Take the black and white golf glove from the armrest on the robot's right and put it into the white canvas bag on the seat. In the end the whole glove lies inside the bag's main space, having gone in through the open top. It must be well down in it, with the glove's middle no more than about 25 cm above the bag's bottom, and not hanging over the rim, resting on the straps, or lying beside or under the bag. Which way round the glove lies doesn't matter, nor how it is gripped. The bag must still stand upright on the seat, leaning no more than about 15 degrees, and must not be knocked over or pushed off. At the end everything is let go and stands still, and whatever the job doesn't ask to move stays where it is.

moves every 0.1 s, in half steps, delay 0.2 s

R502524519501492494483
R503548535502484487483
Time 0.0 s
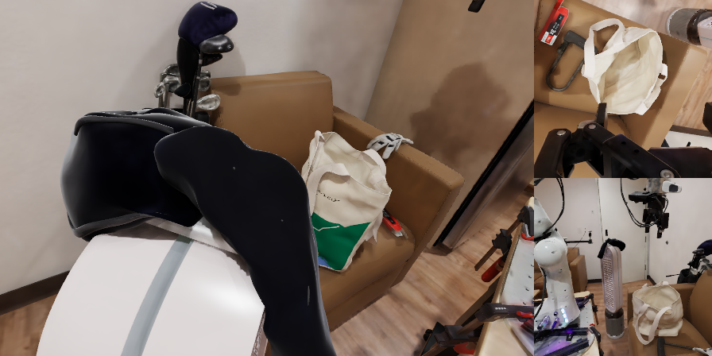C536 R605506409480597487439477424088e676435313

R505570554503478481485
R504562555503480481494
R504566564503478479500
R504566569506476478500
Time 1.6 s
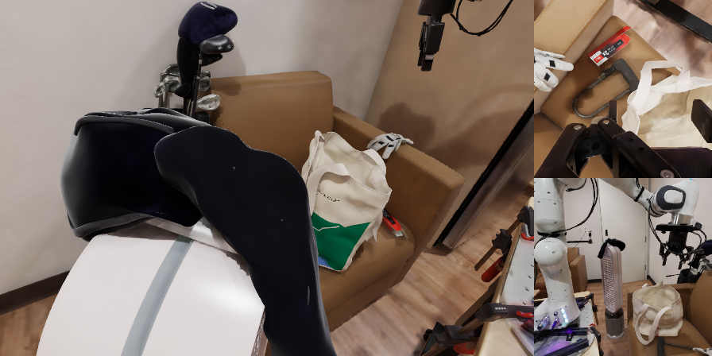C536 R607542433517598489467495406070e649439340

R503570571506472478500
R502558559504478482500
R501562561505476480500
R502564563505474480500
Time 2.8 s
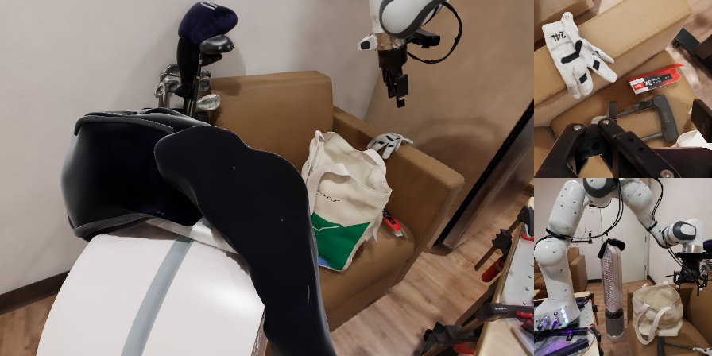C536 R609572454544590502500503400070e629456359

R500572567504472478500
R502558559505476480500
R502564559505476480500
R501566561506474478500
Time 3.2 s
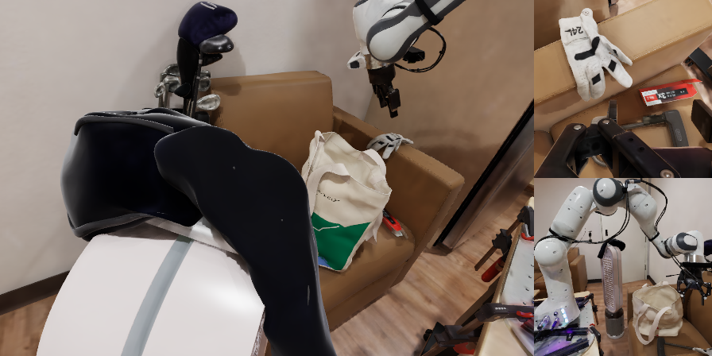C536 R610582460552585508511503401070e623465364

R500574563506472478500
R500560554505476480500
R500566554505476480500
R499568555505474480500
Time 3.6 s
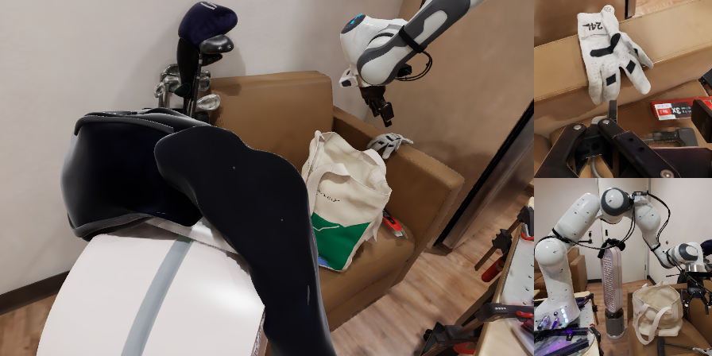C536 R610593466558580515522503402070e618474368

R499572557506472478500
R498562550505476480500
R497558543505480485500
R495550538504484488500
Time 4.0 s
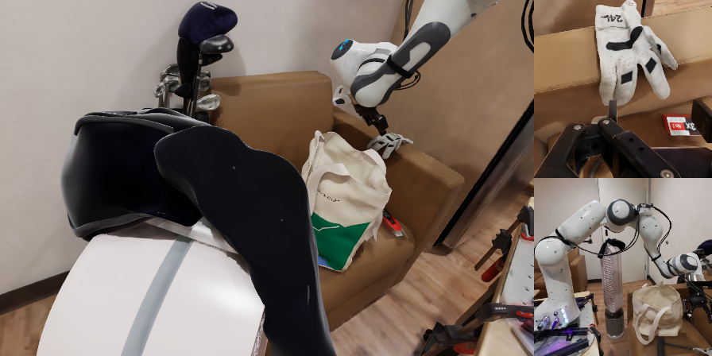C536 R611604471563574522532501405070e614484371

R497542534504486491500
R498534530504488493500
R497528528503490495500
R497522525503492495500
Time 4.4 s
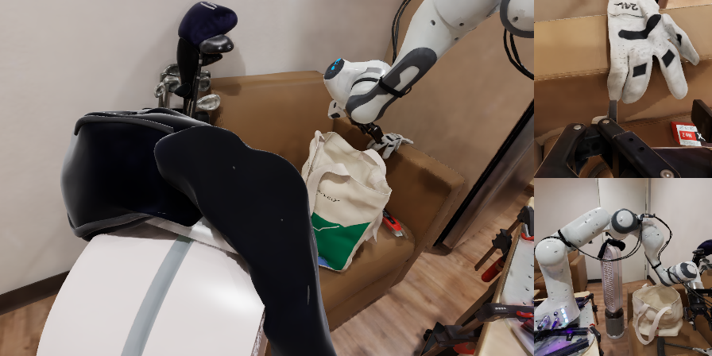C536 R611612474565571527538500407070e612493372

R496518522504492497500
R498516521504492497500
R499516520504492497500
R499516520502494496500
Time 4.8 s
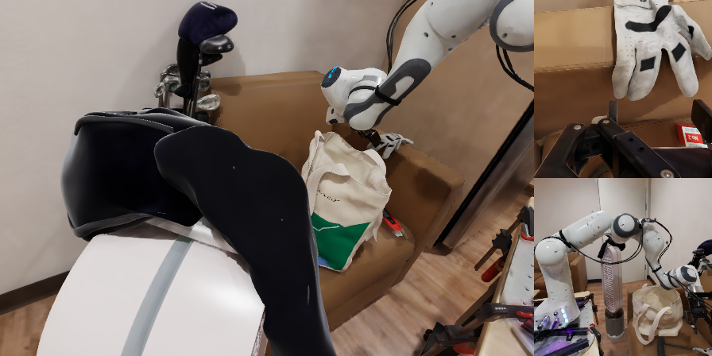C536 R611617475566570528540500408070e611498373

R500512518502494496500
R498506517504496497500
R501500516
R502496514
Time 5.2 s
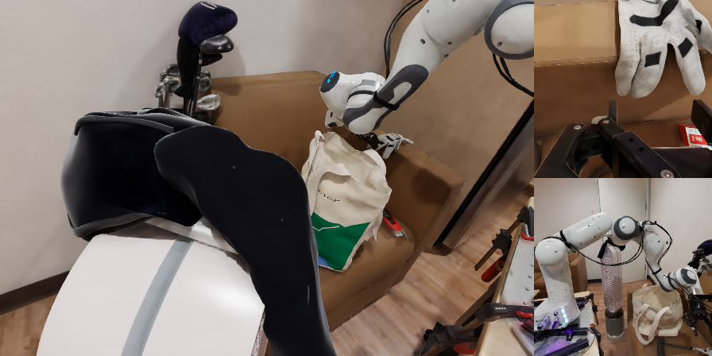C536 R610619476566569529541499409070e610500374

R501494512
R501496512
R500496509
R501500507
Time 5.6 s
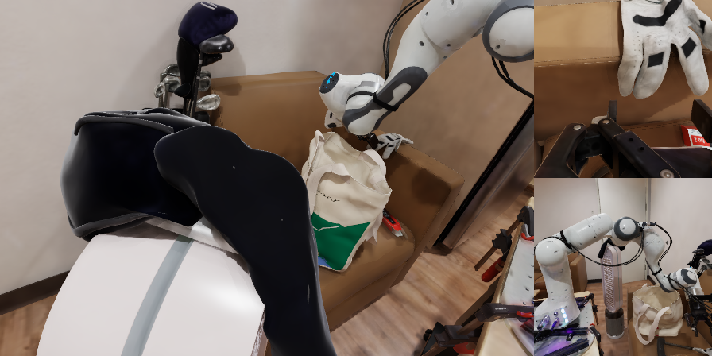C536 R610619477566569530542500409071e610501374

hold
hold
hold
hold
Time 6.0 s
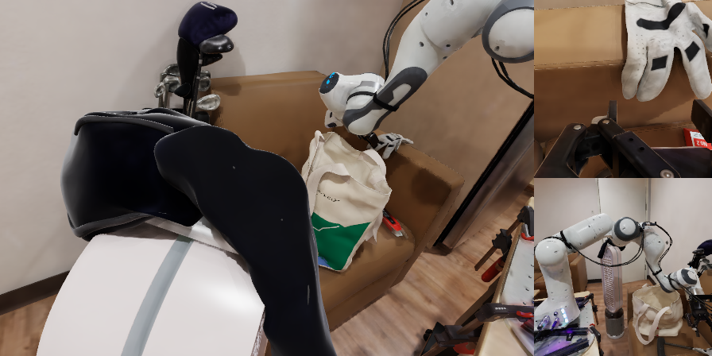C536 R611619478566568531542500409071e610501374

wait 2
R519512507500496500500
R536524513500492500500
R542528514500492500500
R544532510497494501500
R539530508
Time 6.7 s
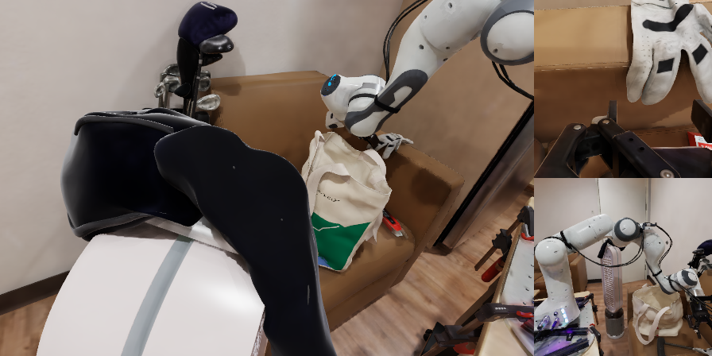C536 R612620480566568534545501411071e611502374

R529524505
R522520504497496501500
R518516504
R516514503
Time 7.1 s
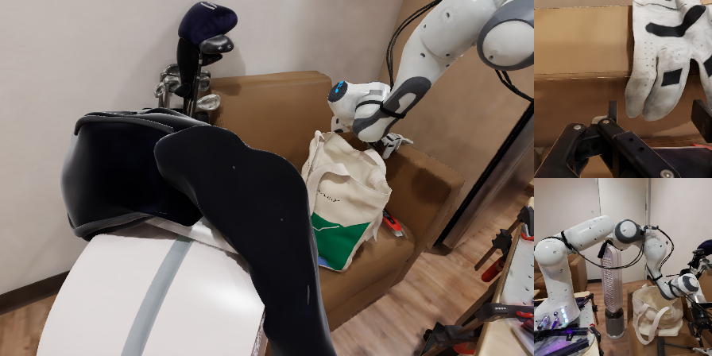C536 R618625482565568535547500412071e612504376

R513510500
R513510502
R514510503
R513510504
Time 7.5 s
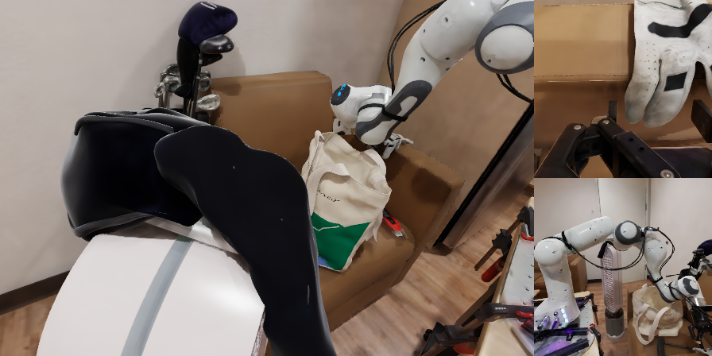C536 R620627483564568535548500412071e613506377

R512508504500500500460
R507506504500500500460
R504502502499500502460
R499502502499500502460
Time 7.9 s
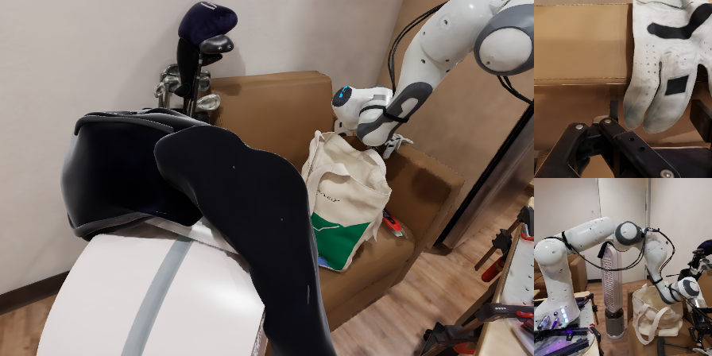C536 R621628483565568535548500412064e613506378

R502500501499500502460
R502500501499500502460
R502500501499500502460
hold
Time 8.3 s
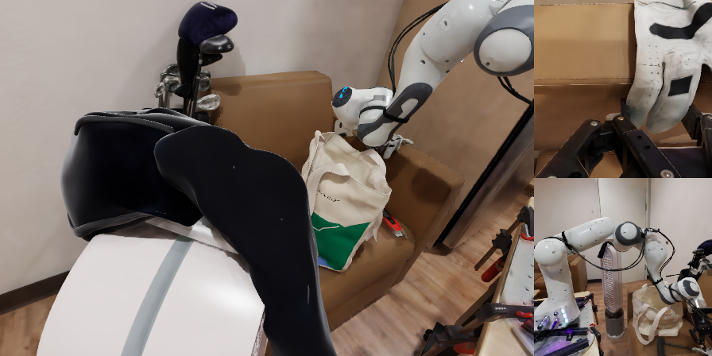C536 R621629483564568535548500412051e613506378

hold
hold
hold
hold
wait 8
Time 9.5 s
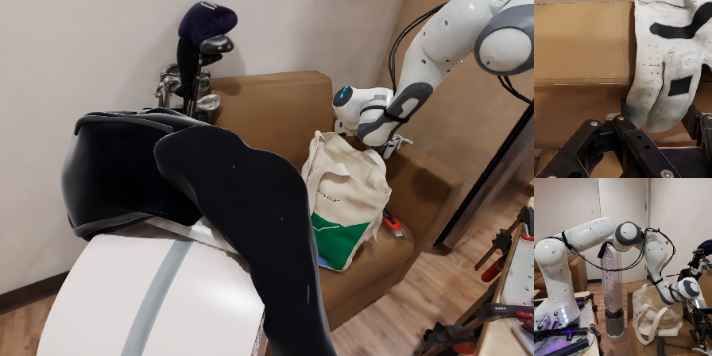C536 R621629483564569535548501412050e614506378

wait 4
R496450489
R491402482
R480362468498510513490
R472336453496520527490
R458334432492528539490
R459384429490524533490
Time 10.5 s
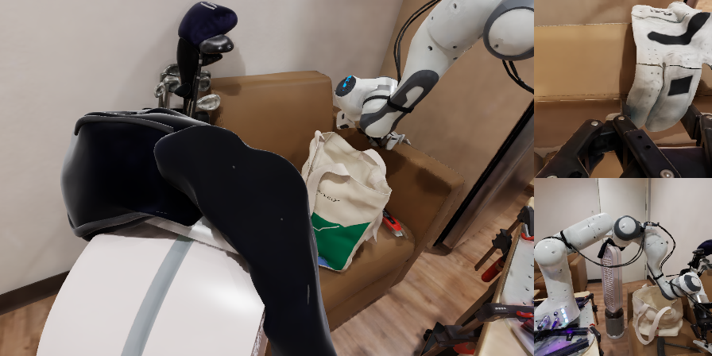C536 R621618484563570535547502412049e615498377

R450396415488524539490
R443406403488526543460
R436398395488530547460
R428388389487532549460
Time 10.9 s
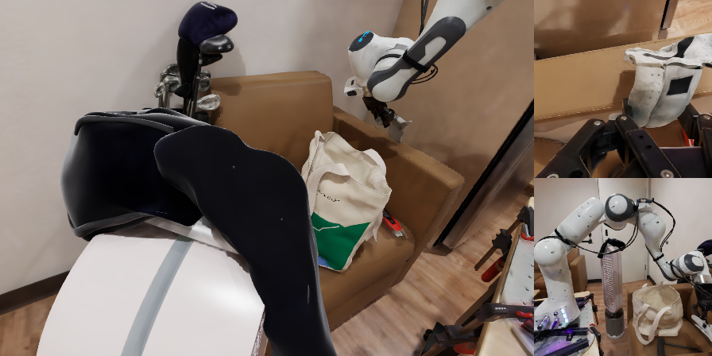C536 R617598480554580528536508407046e621478372

R424382382488534552460
R420388373488534552490
R416396367488534552490
R422418373488532547490
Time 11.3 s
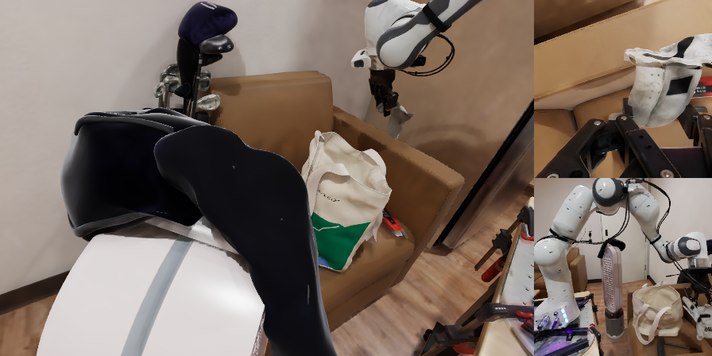C536 R608582468537591518519511403046e628462365

R428438380489530541490
R434452390490528538490
R449472417493522528490
R447480423495522529490
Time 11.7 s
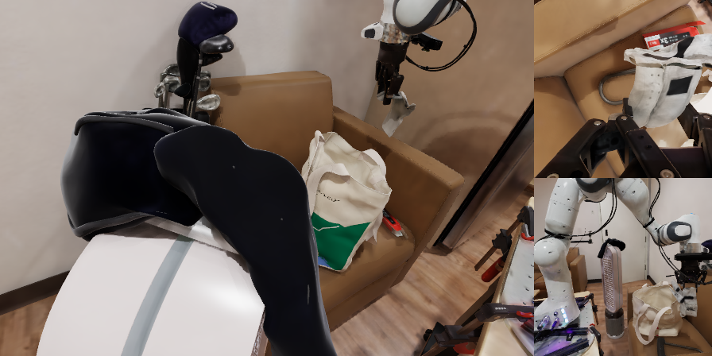C536 R598569453519598510505509401046e637450355

R440484423496524531490
R430484416494526535490
R442486431496522527490
R441492429497522528490
